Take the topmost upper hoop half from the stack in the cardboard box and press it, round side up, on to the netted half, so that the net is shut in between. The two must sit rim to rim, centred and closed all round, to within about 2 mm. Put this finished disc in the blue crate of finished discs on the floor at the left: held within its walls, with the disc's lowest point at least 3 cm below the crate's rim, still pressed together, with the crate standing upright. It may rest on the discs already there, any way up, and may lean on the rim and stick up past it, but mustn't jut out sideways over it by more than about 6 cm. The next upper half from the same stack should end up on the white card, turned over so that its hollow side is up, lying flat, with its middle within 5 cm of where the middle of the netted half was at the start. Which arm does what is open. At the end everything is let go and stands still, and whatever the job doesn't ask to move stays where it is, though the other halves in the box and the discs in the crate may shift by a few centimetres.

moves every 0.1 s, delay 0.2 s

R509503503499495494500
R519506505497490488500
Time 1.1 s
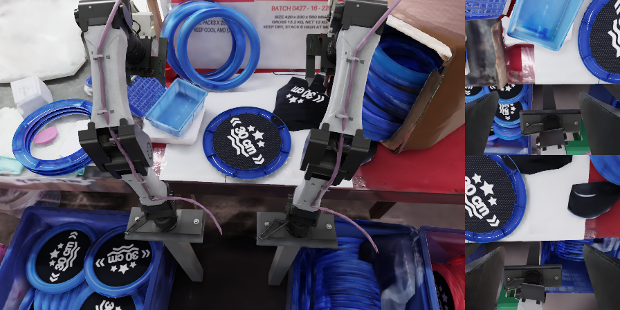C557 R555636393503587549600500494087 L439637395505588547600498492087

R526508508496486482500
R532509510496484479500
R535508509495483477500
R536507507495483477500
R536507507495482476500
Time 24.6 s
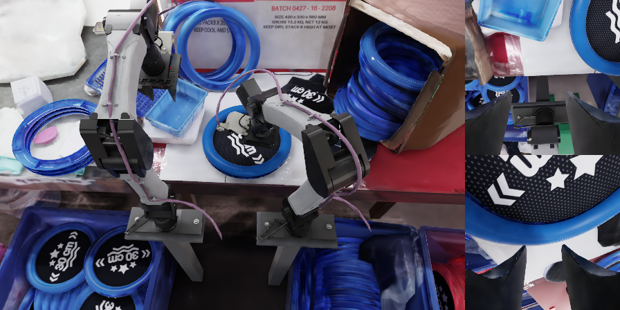C557 R524695387503597526527475593039 L449652393506595531599498488059

R505499518493517505500 L523535491489498502492
R504499519494518505495 L523537492488498503485
R505499519494518505495 L524538492487498503485
R504499519494518504500 L523537491488498503491
R505500520493518504494 L522538492488498503485
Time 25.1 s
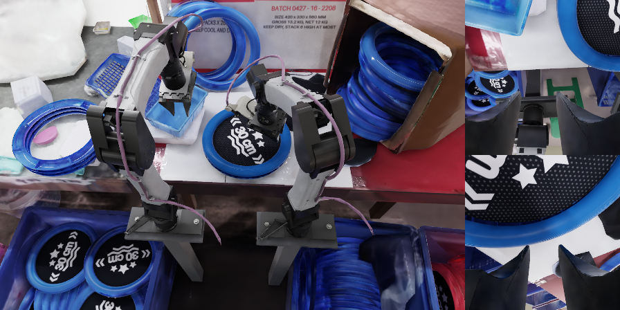C557 R528695395504598517548483586029 L459665390504599516599498487030

R505500520493519505494 L522539492489498503485
R505500519494518505500 L519536492490498503492
R505500520494519505495 L516538493492498502500
R504500519494518504495 L513536495495498501500
R503501519494517504500 L511534495495499501500
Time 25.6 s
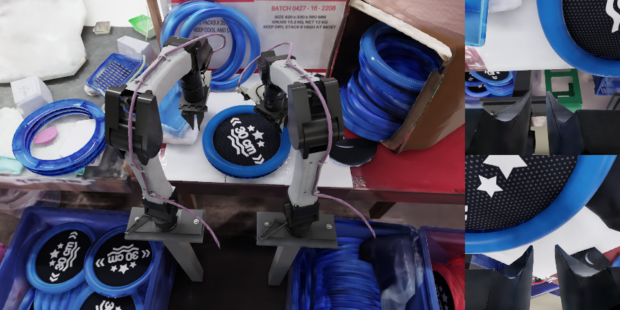C557 R533694403504600509566491575022 L467679389502600504599499488016

R500502512496513503500 L508524493495499501500
R498505510497510503500 L506521494496499501500
R498506507497509503500 L505519496
R499508507497508503500 L505520495
R499508506496507502500 L504518494
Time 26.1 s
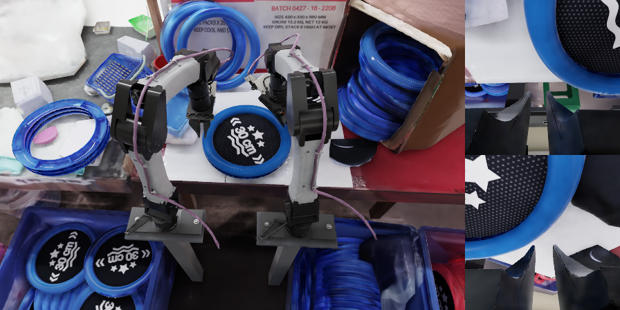C557 R535695408503600504576495565019 L470689390501600502599499489016

R498506506497506502500 L504516494
R497505506497505502500 L504514495
R497505505497505502500 L504514495
R498506505497505502500 L504514494
R498506505497505502500 L503514494
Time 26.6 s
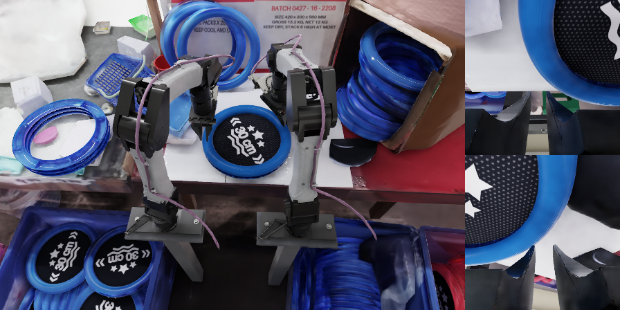C557 R536697409502600502579497561019 L471693390501600501599499489016

R497504504498505502500 L503511494
R497502503498504502500 L502508494
R496502503498503502500 L502506494
R496502503498502502500 L502506494
R496502502498502501500 L502506494
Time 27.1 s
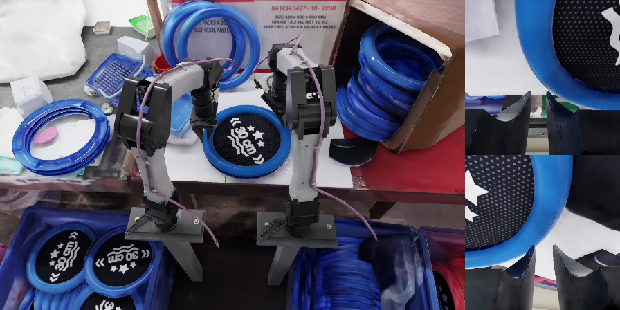C557 R536698410502600501581498559019 L471695390501600501599499489016

R497502501 L502506494
R498501501 L502504495
L502502497
L501501499
hold
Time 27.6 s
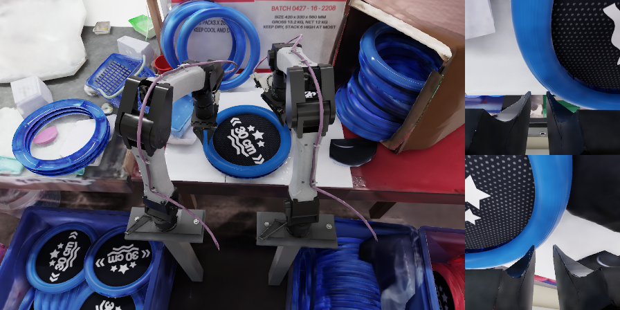C557 R536699410501600500582499557019 L471697389500600499599500489016

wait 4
R501506500 L501506500
R502512501 L503513501
R502517500 L503516500
R502520498 L502516499
R503517494 L501509498
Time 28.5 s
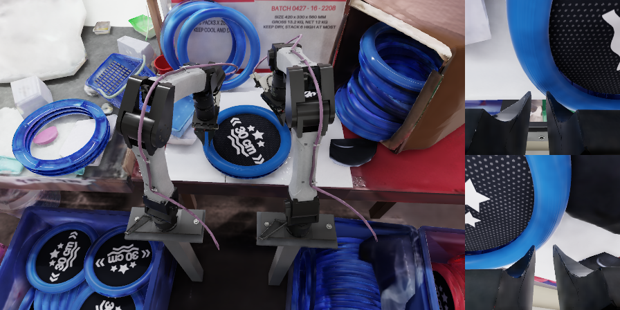C557 R535700412501600501582499557019 L472700389501600500599499489016

R503516492497500500500 L501508499
R503515493 L501507500
R503516493 L501508499
R503517492 L500508498
R503518492 L499509498
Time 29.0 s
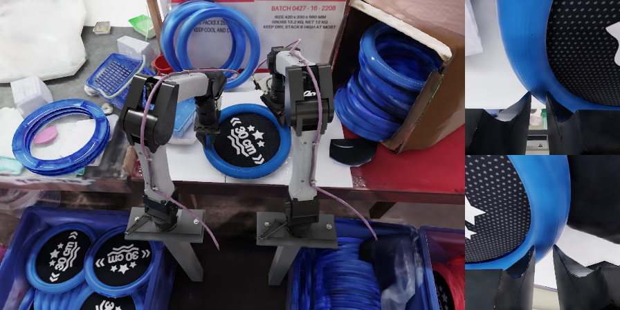C557 R535704412501600501582499557019 L473704390501600500599499489016

R503518491497500500500 L499511498
R503514492 L498511497
R503514492 L498510496
R503514492 L498510496
R503514491497500500500 L497510496
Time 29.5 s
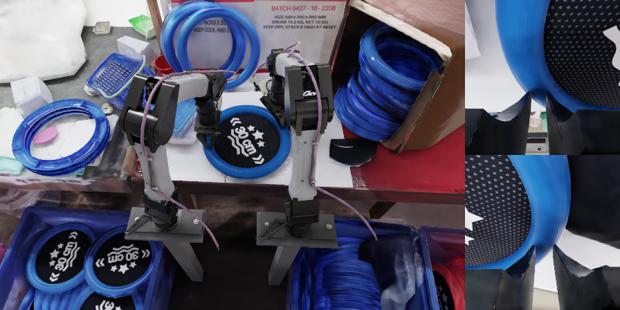C557 R535705412500600501582499557019 L473705390502600501599498489016

R503514491 L497510496
R503514492 L497510496
R503514492 L497510496
R503514492 L497510496
R503514492 L497510496
R506492490 L499497495499500501505
R508471488498500500500 L501484495499500501505
R511458489500500500509 L502478494500499500509
R511448500507499500509 L505472499504498498506
R511446504510498500505 L507468507508497496500
R515447502512498498510 L509472507510493495500
R520450498512498496510 L509479506511489494500
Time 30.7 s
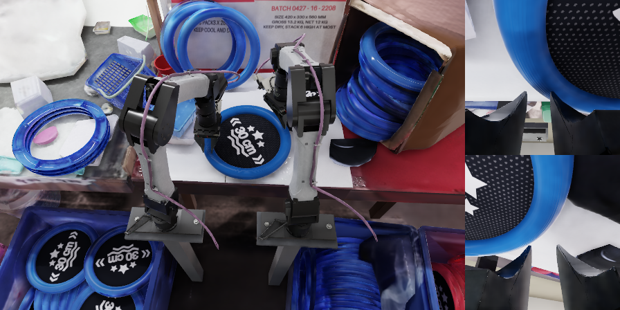C557 R538694408501600496583502555027 L473702386500600496600500491025

R522454495511497495506 L508485502510488494500
R527455495512497493513 L506490496509486494508
R532456494513497490513 L506493493508485494508
R535458491513497489507 L505494493508485494505
R537457490514496488513 L505494494508484494500
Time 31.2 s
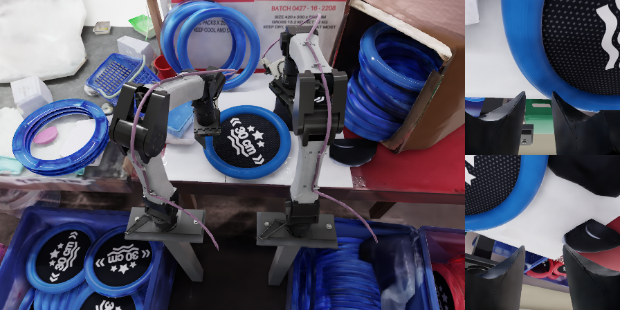C557 R544679407503600507583493556049 L475699385505600507600494505032

R538458487513496487512 L505494494508484494500
R538461485511497487507 L505494494508484494500
R538464484511497487513 L505494494508484494508
R538465483510497487513 L504495495508484495508
R537465483510496486507 L504495495508484495500
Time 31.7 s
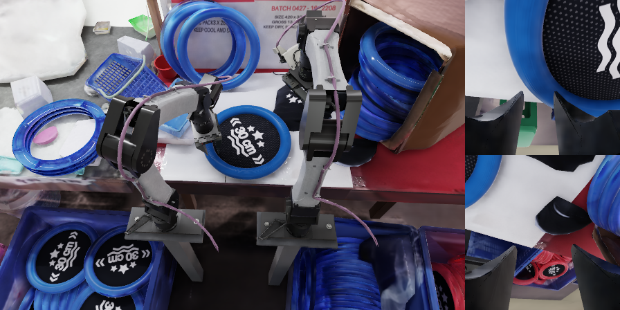C557 R557664404513596524581476554066 L477700382510598517596486523036

R538467486510496486513 L503496495508483495500
R540468487510497486513 L502496496509482495500
R535474488508497488507 L501496498508483496500
R536481495506497490500 L501496497509481496508
R535487501504497491500 L501497497510481496508
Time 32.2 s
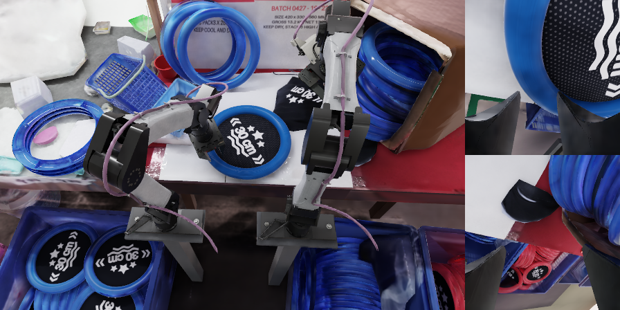C557 R570652401524589538576458550086 L480701378513596526589477539040

R529491503503497493500 L499496498509483497500
R524494507501497495500 L498496501508484497500
R521497510501497497500 L498496502507486498500
R519499511501497498500 L498496502507488498500
R515499509501497498500 L498495503507489498500
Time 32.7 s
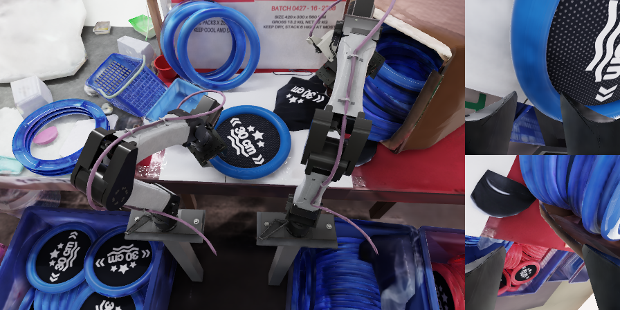C557 R581649403529587541573452549086 L481702375512593535580470552047

R513497509502497498500 L498495503506490498500
R512496508502498498500 L498495503506492499500
R510497506502498498500 L498495504506494499500
R507496504502499498500 L498495502507491499508
R505496502 L499496500508488498508
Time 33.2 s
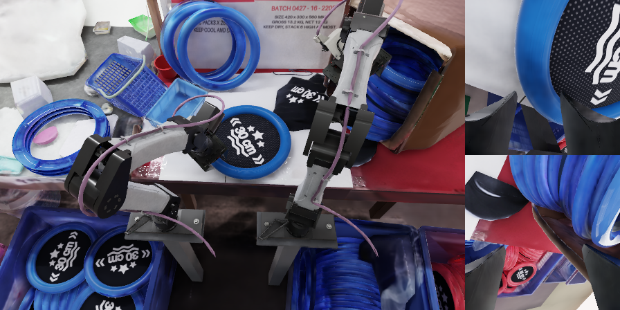C557 R586651405529587541573453550086 L482703374511591539574466558047

R504496502 L499497500509485497505
R504496502 L497496503508487497500
R504496501 L496494506506490499500
R503497500 L496493507505493500500
R502497500 L497494507505496500500
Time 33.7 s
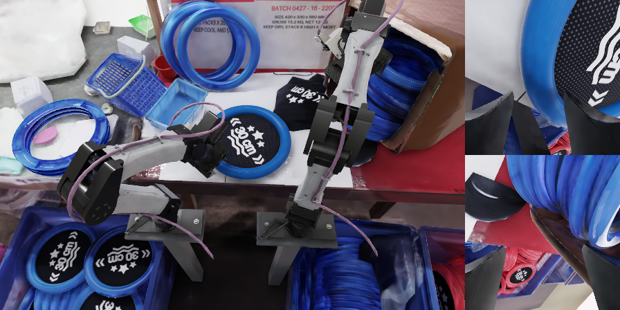C557 R586650406529586541572452549086 L482704372509589545566461564054

R501498500 L497494506504497500500
R500498500 L497494505504498500500
R500498499 L498495504503499501500
L498497503
L499498502
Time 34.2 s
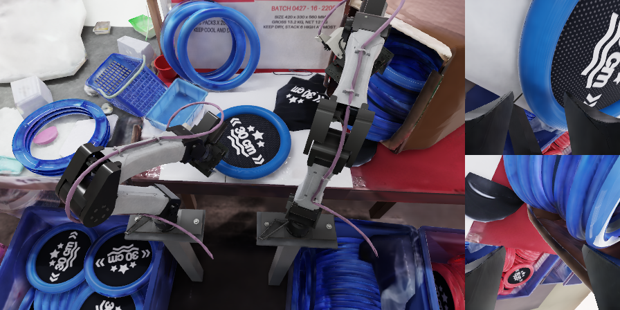C557 R587650406530586542572451550086 L482703373508588548564459565055

hold
hold
hold
L501498500
L501498501
L502498501
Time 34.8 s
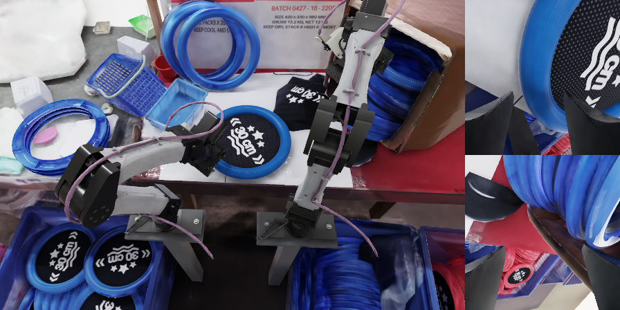C557 R587650406530586542572451550086 L481703373506588548564459566055

L502498501
L502498501
L502498501
L502498501
L502498501
hold
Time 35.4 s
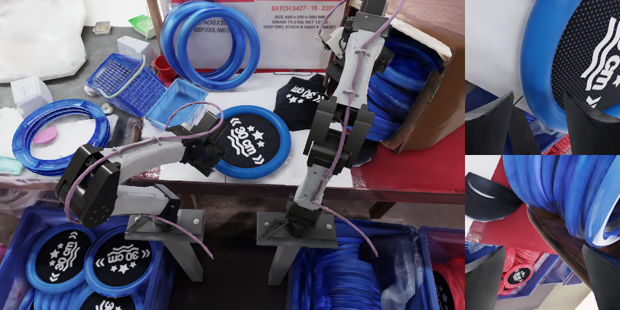C557 R587650406530586542571451549086 L481703373507587548564459565055

hold
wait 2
R512504508
R525507515
R526509517
R525515520497498501500 L502508498
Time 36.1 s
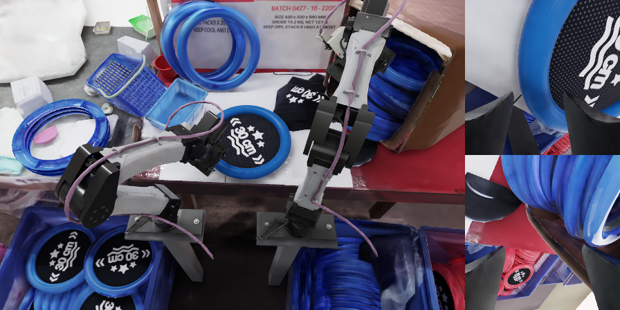C557 R590648407531584544572449547086 L482702374507587548564459565055

R524516523496497502500 L503515496498500501500
R525515525497497501500 L501520497497499502495
R523516524497497501500 L496525497496498503495
R515519519497497502500 L494525499497498503495
R509521515498498502500 L492526498496498503500
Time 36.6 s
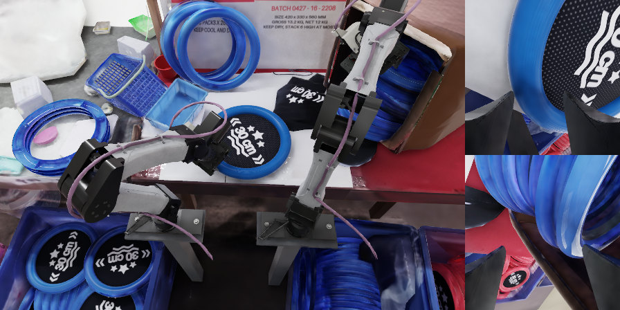C557 R600652414531585542572450548086 L485704375509587549564457564051

R500519507497498503500 L490524497496498504500
R494518500496498503500 L489521495496498504500
R488517494495499504500 L489517494497499503500
R483515489495499504500 L489515494497499503500
R491508496496499504500 L488514493497499503500
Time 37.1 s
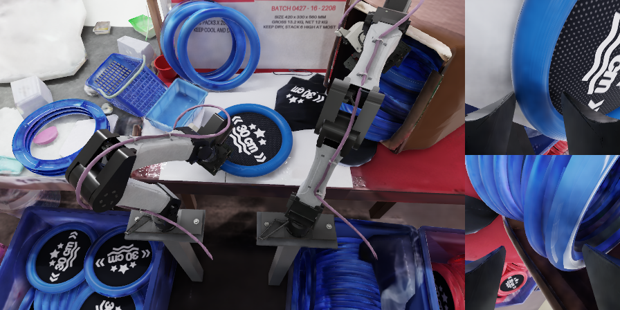C557 R602655417529586542572451549086 L486707376509587549564457564049

R500506503496499504500 L489513494497499503500
R509506512496499504490 L489513494497499503500
R515509520496498504490 L491510495497499502500
R512513514496499504490 L494506497
R506514508496499503500 L497504498
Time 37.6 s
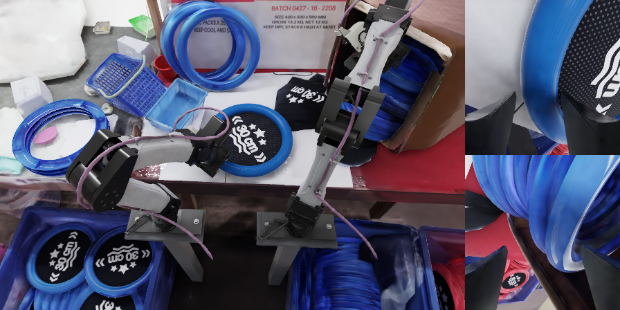C557 R603654418527587541573454551077 L484710375507588548565460565049

R500511504497498503500 L497504498
R500509503497498502500 L497504498
R500511503497499502500 L497504498
R500511503497499502500 L497504498
R500510502497499502500 L497504498
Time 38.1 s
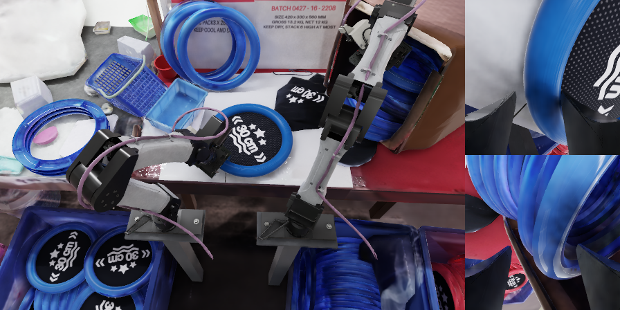C557 R604654419526588540573455551073 L484710375507588547565460565049

R500507501 L497504498
R500502501 L497504498
L497504498
L497504498
R500501500500500500460 L497504498499499501460
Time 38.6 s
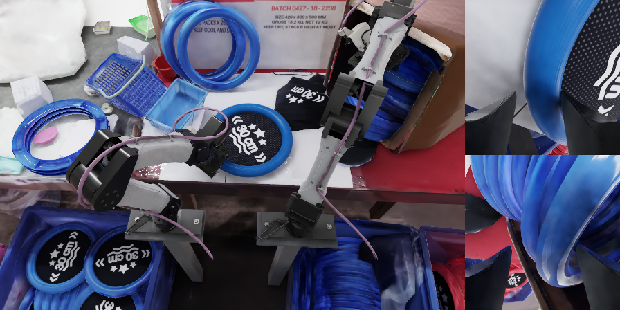C557 R604657420524589538573457553073 L484710375507588547565460565049

R500501500500500500460 L497504498499499501460
R500501500500500500460 L496505496498499502466
R499502499500500500464 L496505496498499502466
R499502499500500500465 L496504497499499502466
R499502499500500501465 L497504497
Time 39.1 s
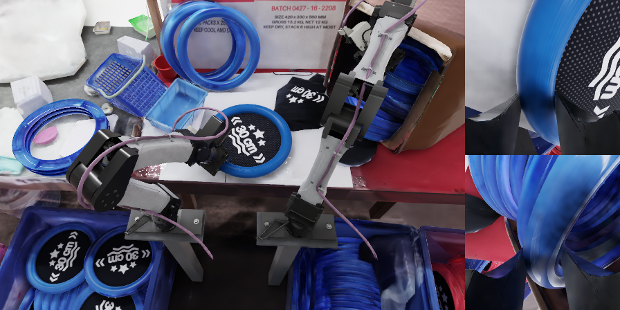C557 R605657420524589539573457553036 L484710376508587548564459565036

R499502499499500501465 L496504497
R495494499501500498490 L496492497
R492486499502500496490 L496479498
R489479499503501494490 L498466500
R488471498505501493490 L504457505
R489472498505501493490 L509463510505501496490
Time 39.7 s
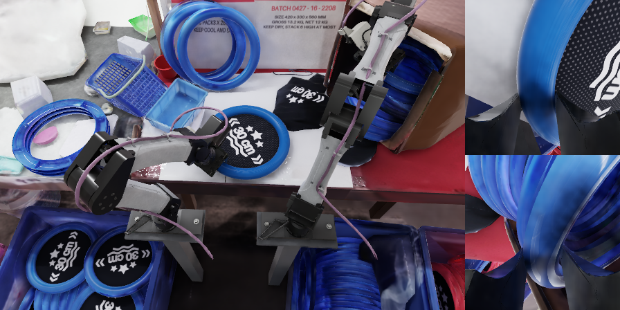C557 R604656420525589539573456553036 L481707373504590544565465567036

R493474496504502494490 L512470514507501494490
R497479495503502495490 L514475515507500494490
R498483496503502495490 L514475515507500494490
R497483497503502495490 L514475515508500493490
R497483496503502496490 L514476516508500493490
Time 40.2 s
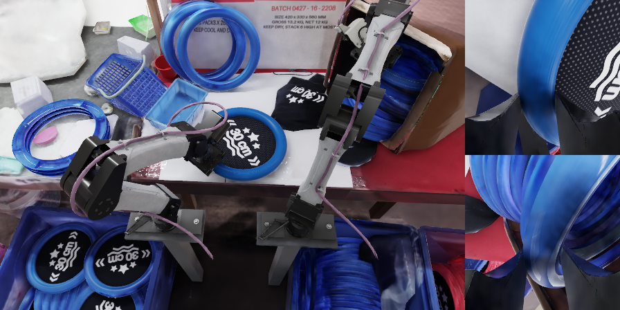C557 R602653420526588541571454553035 L480704371501591540566469568036

R498484497503502496490 L512479513507500494490
R500489498502501497490 L509485510505500496490
R500494500 L505493505503500498490
L502497502
hold
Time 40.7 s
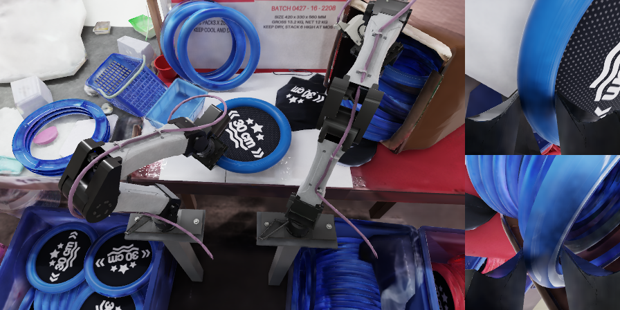C557 R601649419530586542570450551035 L483699374505589546565462566036

hold
hold
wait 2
L497485502500502499490
L494471502501503499490
L493459503501505498490
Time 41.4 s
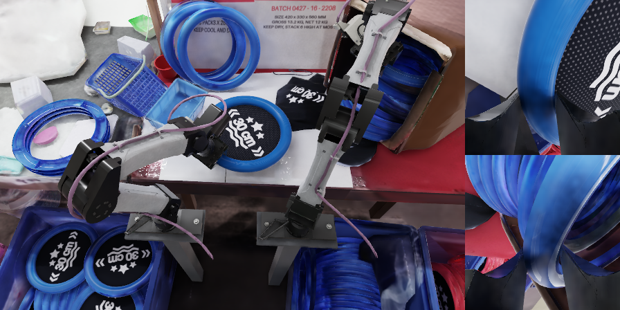C557 R601649419530586542570450551035 L483698375505588546565462566036

L496471501500505498490
L494474500499505498490
L490474496498504498490
L487466498499504498490
R500502500 L485463500501501497490
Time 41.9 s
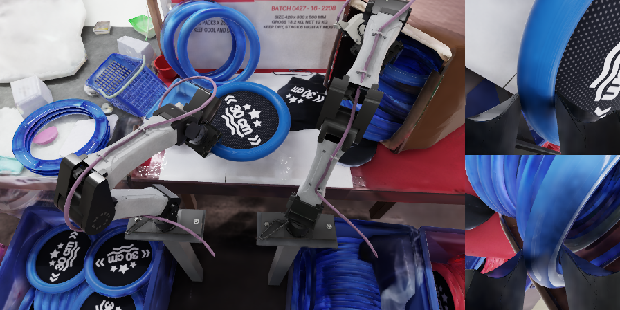C557 R601649419530585543570450551035 L478683376506587548565460564036

R500502500 L480466500501498497490
R500502500 L477470499500496497490
R500502500 L475473499500494497490
R500502500 L474474500500493496490
R500502500 L472476499500492496490
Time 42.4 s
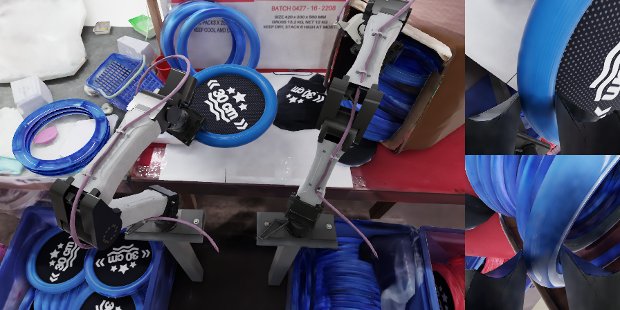C557 R601649419530585543570450551035 L467668378504585553558455568036

L484485498499496497490
R490499493501500499490 L483487497499495497490
R479497485501500497490 L478488495499493496490
R474495479501501497490 L475487496500491497490
R471489473502502495490 L475490495501490497490
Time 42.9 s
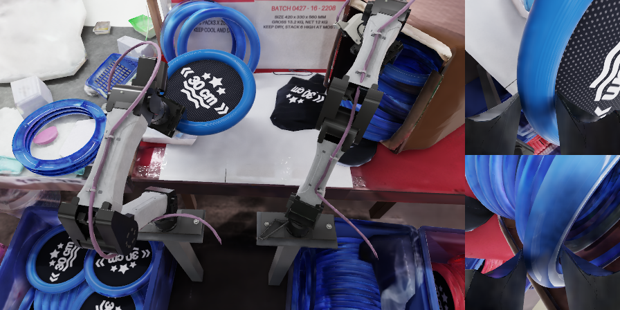C557 R599650419530585543569449552035 L455659378496584554545453576036

R471488470503503494490 L475494493500489496490
R474493471501503495490 L478498493499490496490
R474496471500503496490 L481499494499491496490
R473500470500503496490 L482499494499492496490
R469503468499503497490 L480500493499490496490
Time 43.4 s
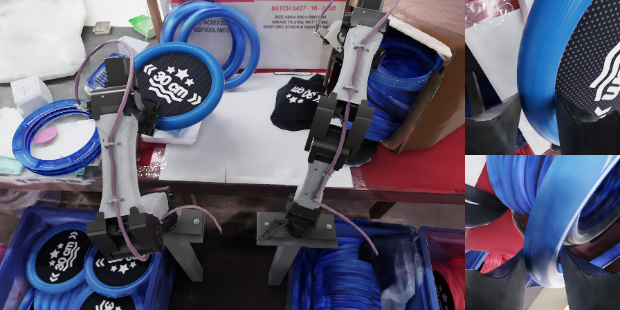C557 R586646410534582547565444551035 L441655376483582555527451583036

R479501475500503497490 L489500496500495496490
R480501475500504497490 L489500496500495496490
R477504471498503497490 L486500496500493496490
R470506468498503497490 L480500495500490496490
R480503473499503497490 L488501497500494496490
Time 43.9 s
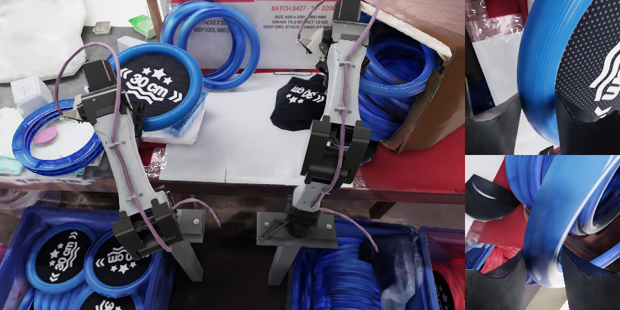C557 R574646402535580548562442552035 L431655374474582551512450586036

R482504472500504497490 L488502498500494496490
R480507469499503496490 L486502497501493496490
R473510465498502495490 L480502496501490496490
R484506473499503496490 L487502499501494496490
R485507474501504496490 L487502497501493495490
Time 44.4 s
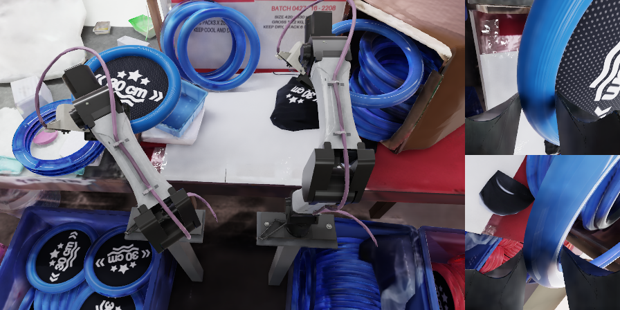C557 R560647392535579550558440555035 L421654370465581546496449586036

R482509472502503495490 L484502494501491495490
R479511470501501495490 L482503493501489496490
R480507477505504501490 L480505488501486496490
R480505484508506506490 L476507482501483496490
R479504491510507512490 L474510475501480495490
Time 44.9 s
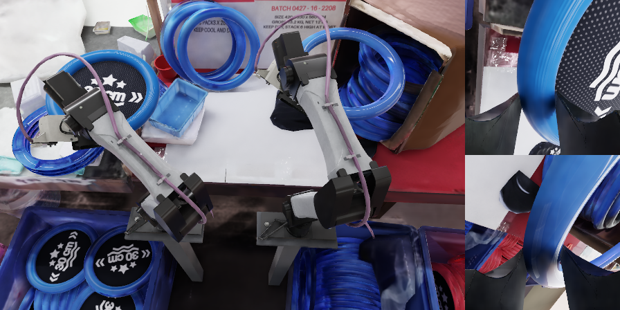C557 R549648384533577554554437556035 L413654365456581539480449583036

R479503496510508516490 L476513473501480495490
R488504498506507512490 L488514485501489494490
R484503499506505515490 L488517485500489493490
R478500501507504518490 L485519480500486493490
R471495501509503522490 L479521473500481493490
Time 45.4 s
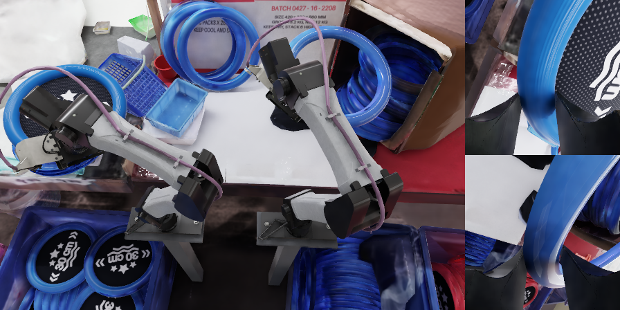C557 R541648383524575562567441545035 L403653354446580525457448574036

R469492501509502524490 L478523471501480492490
R468488501508502525490 L479527470501479492490
R468483500508501525490 L480531470501479491490
R476486500506501519490 L488528480501486492490
R478486499505501518490 L491532481502487492490
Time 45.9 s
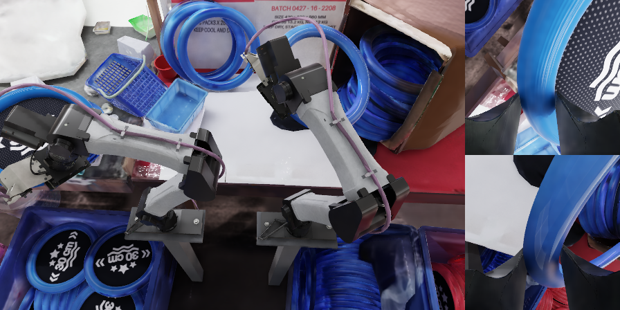C557 R529645385504571570582458539035 L392657341441581508437448558036

R479485499504501518490 L491537480502486493490
R478483500504501518490 L492541479503485491490
R480483501504501518490 L495545478503485490490
R481485502503501518490 L495547477503485491490
R483485502502501518490 L495550477503485491490
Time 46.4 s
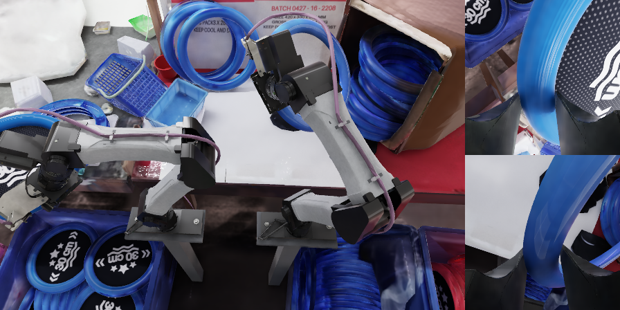C557 R521640385490567574590474536035 L386665331443582495425450544036

R488488501501501514490 L499541485503490491490
R489488502501501514490 L500542485503489491490
R490488505500503515490 L498543483503488493490
R489486506500503517490 L498549478503485492490
R492490505500503514490 L504543484504489491490
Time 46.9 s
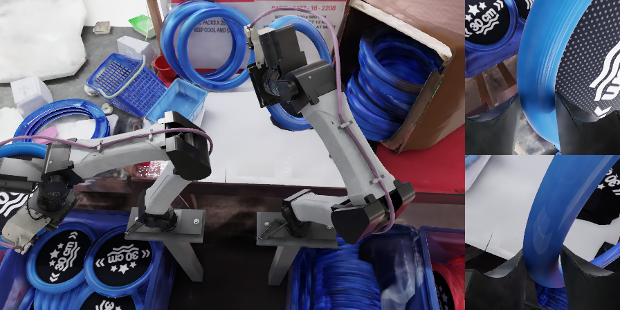C557 R515636386478562575593490536035 L381676322445582485418451530036

R491491505499502514490 L504544485504489491490
R490490506499502515490 L501545485503488493490
R488488508499502517490 L500552482503486492490
R491491506499502513490 L507544489504490491490
R491491505498502514490 L509546492504492491490
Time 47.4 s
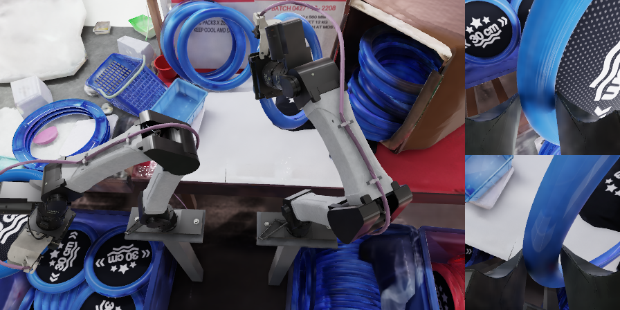C557 R511632389469557576594507533035 L376689313450584477413453517036

R491489506499502516490 L507549494503493492490
R490486508499502518490 L507558494503493491490
R489487506498501518490 L513563498503494490490
R489489505497500518490 L515563502503496490490
R489488505498500518490 L516562505503498490490
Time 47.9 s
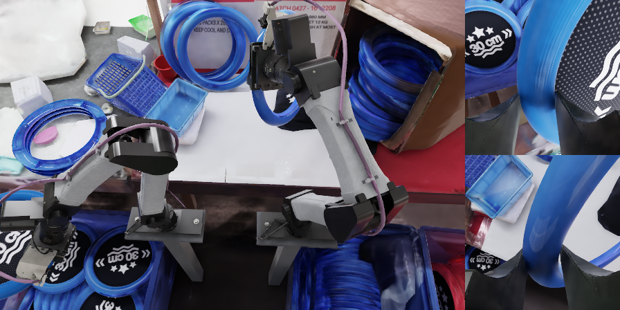C557 R508628391461551577592525530035 L373703308455585472411455509036

R492492503498500514490 L518549506503499490490
R492494502497499514490 L520548507503499490490
R493495502496499515490 L517550507502499492490
R492495503496499516490 L517558509502500491490
R494501501495499513490 L523550512503500490490
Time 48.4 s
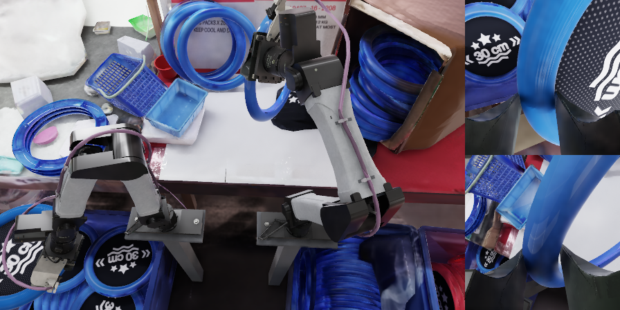C557 R504622394452542577586542530035 L371718306457585469410457508036

R494503501495498513490 L523549513503501490490
R494502501495498514490 L519549511502501492490
R494499500495497516490 L519557512502501490490
R495501498495497513490 L526548513503501489490
R496501497495497513490 L524546512503501490490
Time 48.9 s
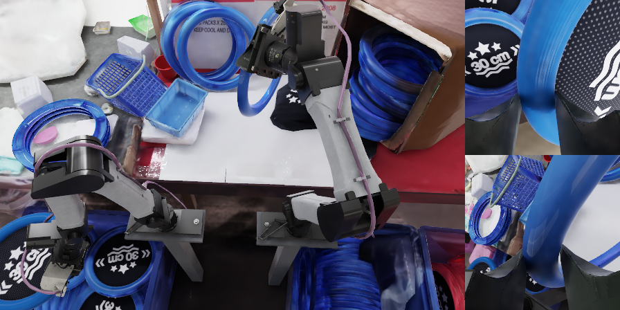C557 R501619396444533576576557531035 L370735306459586468409459508036

R496500497495496514490 L518545510502501492490
R496499497495496516490 L519553511502501491490
R496501496495496513490 L519542511502501491490
R497503493494495513490 L514539509501501493490
R498503493494495514490 L510541508501501495490
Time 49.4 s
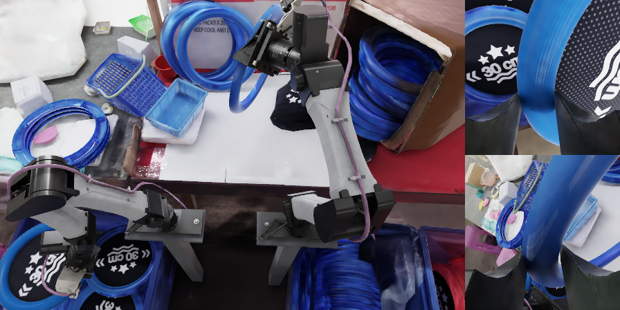C557 R500616397437525574565569532035 L373752307465588469406466509036

R498503493494494515490 L511549509501501494490
R498504492494495512490 L518540510502501492490
R499506491494493512490 L519540510502501492490
R500506490494493513490 L515542509501501494490
R501507489494492514490 L515547510501501493490
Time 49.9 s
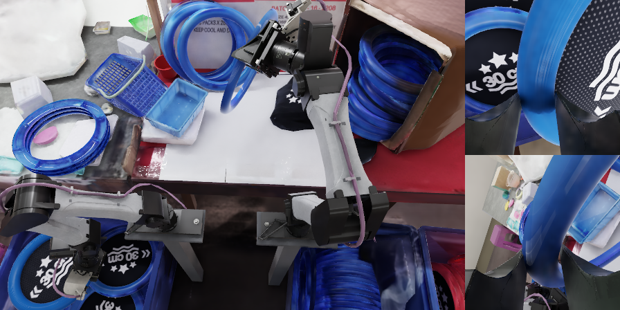C557 R499615396430516570551579533035 L371765307466589468406468509036

R500508489493492512490 L521540511501501492490
R500508489493493510490 L520534509501501493490
R501508491493493509490 L517530508501500494490
R502507492494494508490 L517529508501500494490
R502508492494495508490 L520526509501500494490
